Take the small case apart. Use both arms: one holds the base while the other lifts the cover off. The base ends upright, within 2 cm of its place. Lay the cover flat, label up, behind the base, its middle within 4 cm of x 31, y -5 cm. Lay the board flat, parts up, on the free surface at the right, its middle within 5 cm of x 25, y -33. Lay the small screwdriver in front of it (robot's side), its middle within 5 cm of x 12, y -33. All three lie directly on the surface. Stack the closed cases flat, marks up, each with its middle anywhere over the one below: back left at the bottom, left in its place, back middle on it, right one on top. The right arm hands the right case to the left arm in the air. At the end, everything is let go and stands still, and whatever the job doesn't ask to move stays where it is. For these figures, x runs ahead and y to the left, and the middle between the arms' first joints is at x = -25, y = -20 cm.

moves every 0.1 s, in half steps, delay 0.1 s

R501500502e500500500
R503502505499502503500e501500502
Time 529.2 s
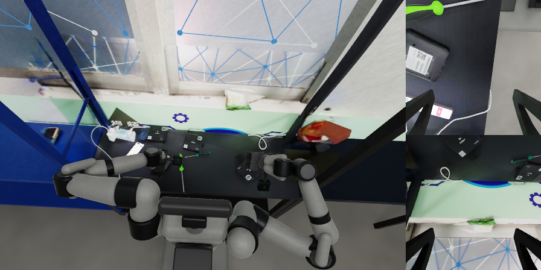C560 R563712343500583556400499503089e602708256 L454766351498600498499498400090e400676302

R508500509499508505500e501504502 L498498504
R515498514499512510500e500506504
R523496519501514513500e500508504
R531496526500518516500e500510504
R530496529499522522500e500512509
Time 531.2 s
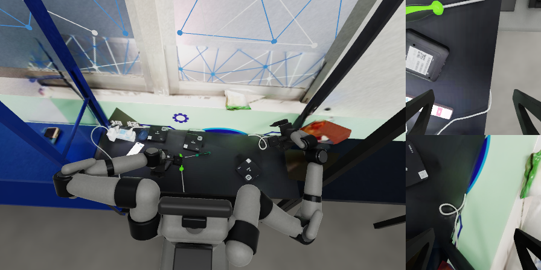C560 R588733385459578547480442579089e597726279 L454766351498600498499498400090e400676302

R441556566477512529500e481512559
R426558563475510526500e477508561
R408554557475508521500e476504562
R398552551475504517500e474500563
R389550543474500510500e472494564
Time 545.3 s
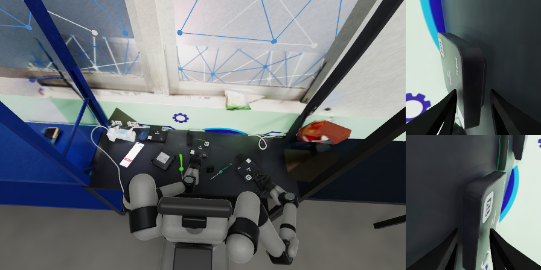C560 R579802358444545569471411535034e581744259 L500802390518546587491589455038e433742304

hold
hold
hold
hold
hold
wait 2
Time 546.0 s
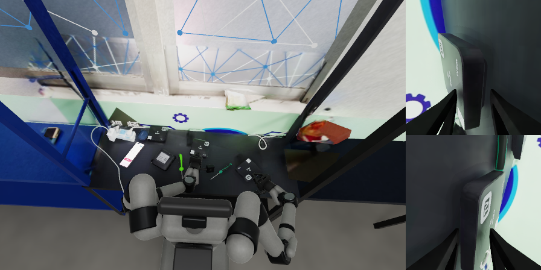C560 R579802358444545569471411535034e581745259 L501802390518546587491589455038e433742304

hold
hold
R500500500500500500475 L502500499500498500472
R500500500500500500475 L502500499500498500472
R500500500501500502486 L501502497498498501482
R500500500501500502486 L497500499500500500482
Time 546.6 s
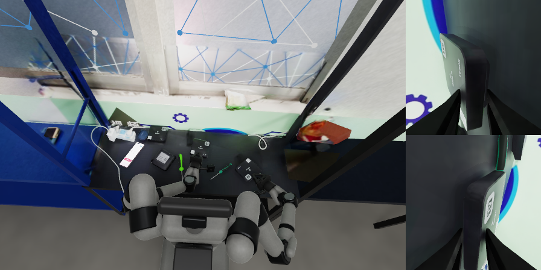C560 R579802358444545569471411535025e580745258 L501802391518545587491589455029e433742304

R500500500500500500486 L498500501500500500482
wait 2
R501472497 L498472497
R501444495 L497444495
R483414514502496503490 L463426507503498501490
R460412527501492506490 L422426524504494502490
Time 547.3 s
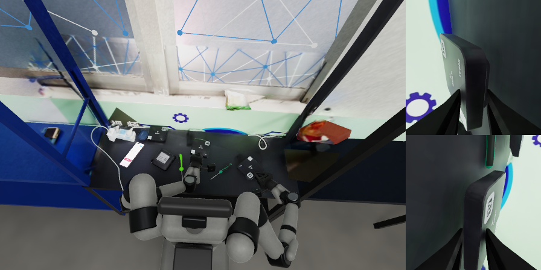C560 R579792359444545570472411535025e581745258 L501793389519546586493589454029e428739304

R431422556504488507490 L377456535505492504490
R417438577505486509490 L359478544504492502490
R398466588505482509490 L357486540504492502490
R398484588507480505490 L364484536505492501490
R392494580506480503490 L367482537505494501490
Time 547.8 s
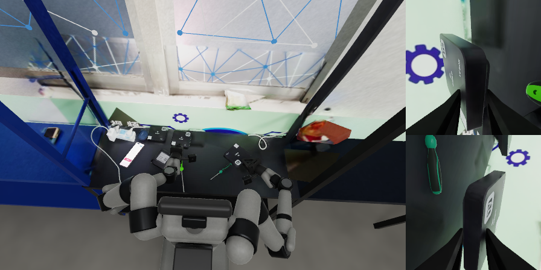C560 R556783376431541560472409530025e580745268 L468787399511546588495589455029e412727302

R386484574506480503490 L368484534504494500490
R380466564505478501490 L370486535504494502490
R379458555505476497490 L376490534504494502490e474480483
R392464536503476494490 L426512531e499514489
R403470523502478492490e492486555 L467542526
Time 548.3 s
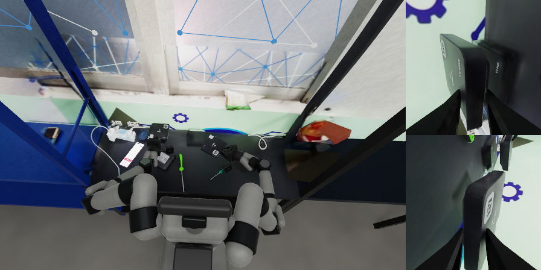C560 R525779388420540545466409522025e576746286 L436784409506543590496590457029e405721299

R432478514503484494490e499486538 L505548513
R456482511503490494490 L516530507
R484492509 L508506507
R494494506 L502500503e504512495
R497498502 Le503510494
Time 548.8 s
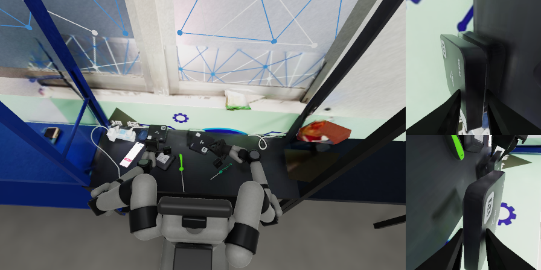C560 R514776390418543538461410518025e575744293 L437792410507545589497589455029e408726299

L502496503
R498496501 L508496502
R499498503 L508494502
L505498501
L504496502
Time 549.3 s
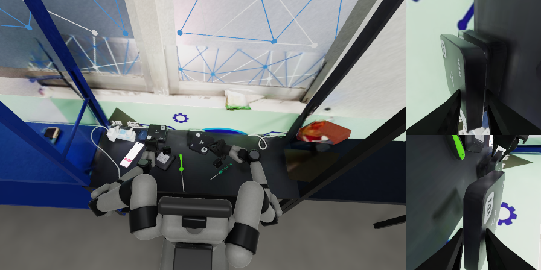C560 R514776390418544538460410518025e574744293 L437792410507544589497590456029e408727298

hold
hold
hold
L498498501501498502523
L498500501501498502523
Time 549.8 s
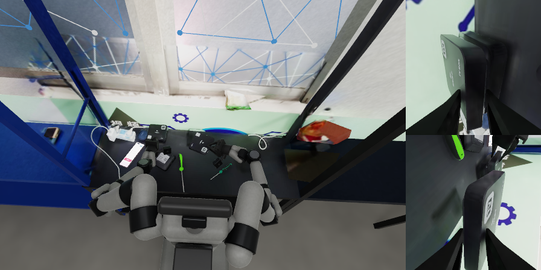C560 R514776390418544538460410518025e574744294 L437792410507544590496590456032e408727298

L500502500500500500518
L497502499
L497502499
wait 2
L497492479
L498482460
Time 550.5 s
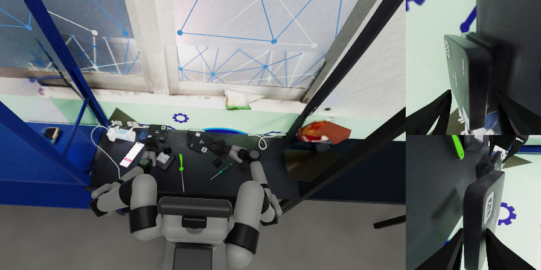C560 R514776390418543538460410518025e574744294 L438790410508543590497590457050e407725298

L520458459502514496500
L545446463505530493500
L573446479508546491500e478472490
L584460489509552492500e495492499
L584474489509552495500
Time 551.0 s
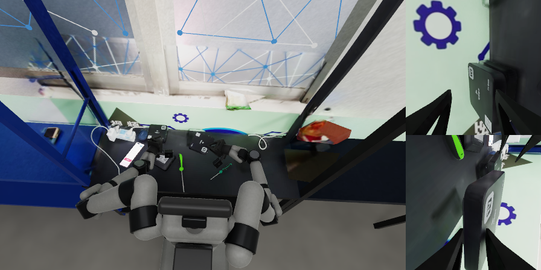C560 R514776390418543538460410518025e574744294 L452777403537536586491593465050e402719295

L585490479504554495500
L582482474503554498500
L578468471505554501500
L571468464505556504500
L564474459502554508500e510502522
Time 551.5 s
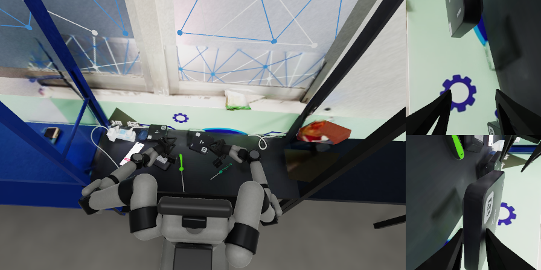C560 R514776390418543538460410518024e574744294 L473773395574534558476594476050e403718300

L551482460500546509500e510504517
L538486467502538508500
L526494473500528507500
L520496482499520505500
L513500490500510504500
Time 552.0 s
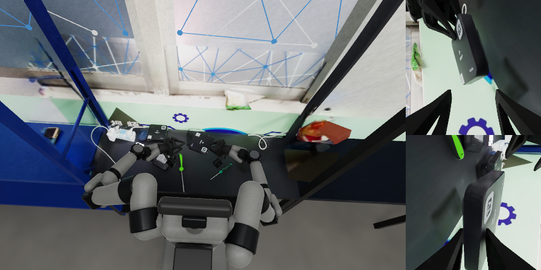C560 R514776390418543538460410518024e574744294 L482769387586538533464592486050e405718304

L505504497
L502506496
L502506496
L502506496
L501506497
hold
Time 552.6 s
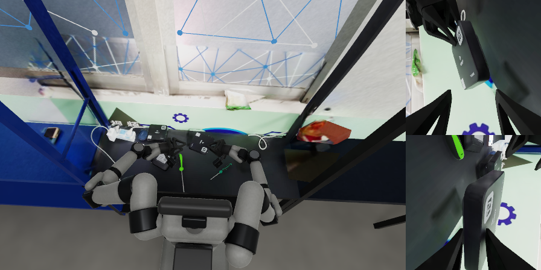C560 R514776390418543538460410518024e574744294 L482769386586539532463592487050e406718305

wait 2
L517514506500498496500
L534528511500496493500
L545528514500496493500
L544526509499498494500
L536518511
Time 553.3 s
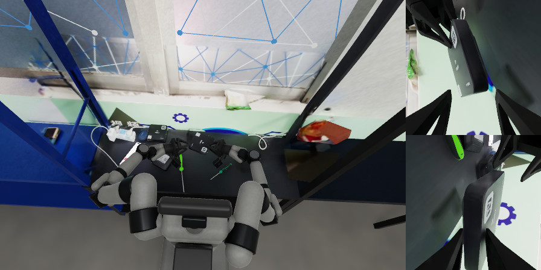C560 R514776390418543538460410518024e574744294 L489774389587537533466593487050e410723306

L530512513e527532503
L517506509e518522499
L505502501
L497502499
L495502499
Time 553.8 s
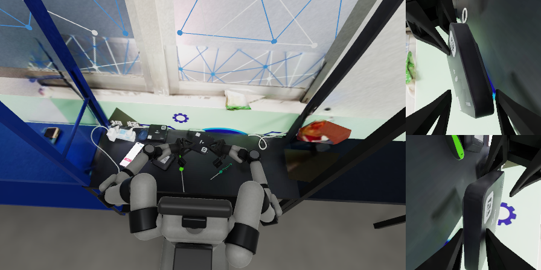C560 R514776390418543538460410518024e574744294 L494776391587536534467593486050e414728307

L495502499
L496502498
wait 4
L500500500500500500460
L500500500500500500460
L500498500502500499475
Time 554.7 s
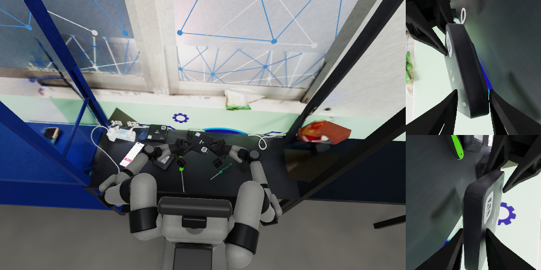C560 R514776390418543538460410518024e574744294 L494777390587537534466593486031e414728307

L501496502502500499480
L501496502501500497480
L501496502501500497480
hold
hold
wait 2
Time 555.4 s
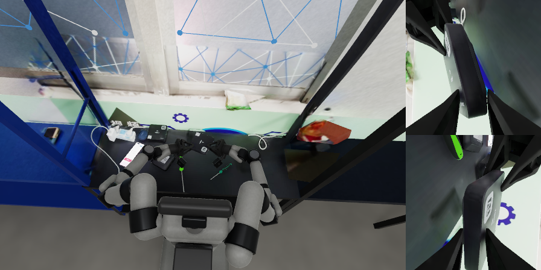C560 R514776390418543538461410518024e574744294 L493777390587536534467593486031e414728307

R501502497498500501540
R501502497498500501540
R502502499500500500540
R502502499500500500535
R500502500500500500522
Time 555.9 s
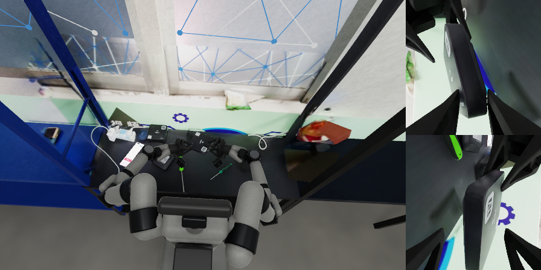C560 R514775390418543538461410518080e574744294 L493776390587536534467593486031e414728307

R500502500500500500509
hold
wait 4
L468502493499496503490
L436502486499494503490
R493496492489510501500 L391500502499476503490
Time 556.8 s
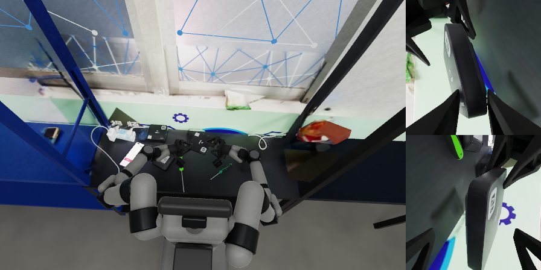C560 R514776390418543538461410518088e574745292 L488776389586536535467593486031e411726304

R489494485480518502500 L368500523498460501490
R473502474467526503500 L363498530498454501490
R465516471457534501500 L365502529499452503490
R436524472456534504500 L366500528499452503490e468476461
R421528483457536506500 L365500529499454503490e476480466
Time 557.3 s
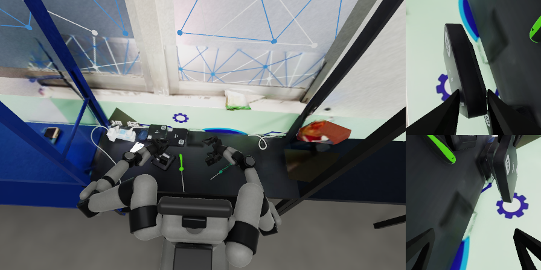C560 R507776387429553546472419551088e569750284 L453775398565537567474593473031e401719295

R409524490458536508500 L375504528497456502490
R409518494460536507500 L385504524497458502490
R413518497459536505500 L430522526500474500490
R416516497460536507500e417514513 L472542528501488502490
R427512498466532505500e431506516 L505538518
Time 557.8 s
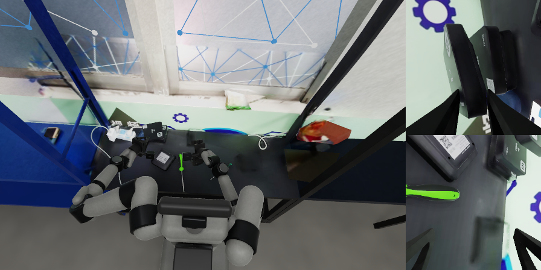C560 R484783386442567546499443582088e551757280 L428782404541541582481591464031e399718291

R442516499470524503500 L519522510e523542501
R460506502480518505500 L510508506e516530496
R472504500488512502500 L501506502
R485502497494504501500 L502506496
R493502495
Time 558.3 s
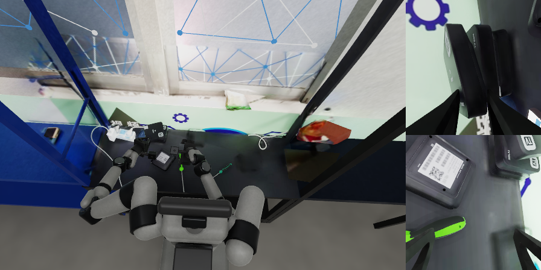C560 R475785386447573543513456589088e539757283 L431784405542539582483592465031e402725291

R498502497
R498502497
R497502495
R497500495
hold
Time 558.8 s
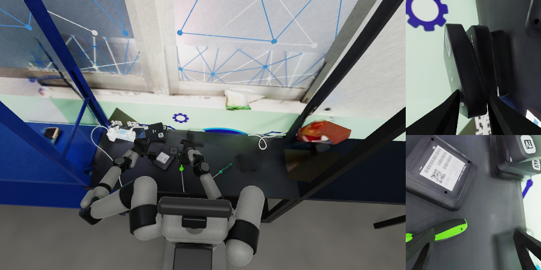C560 R475785386447573543512457589088e539757283 L431784405542539582482592465031e402725291

hold
hold
hold
L501500502500500500540
L501500502500500500540
L502500499500500500540
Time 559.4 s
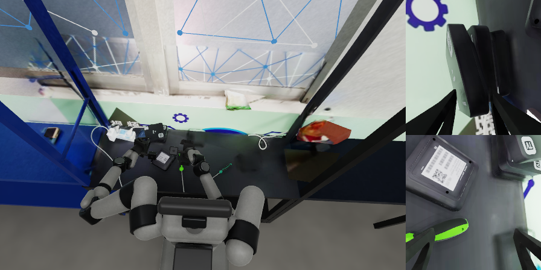C560 R475786386447573542512457590088e539757283 L431784405542539582482592465059e403725291

L501502497500500500531
L499504498500500500518
L500502500500500500508
hold
hold
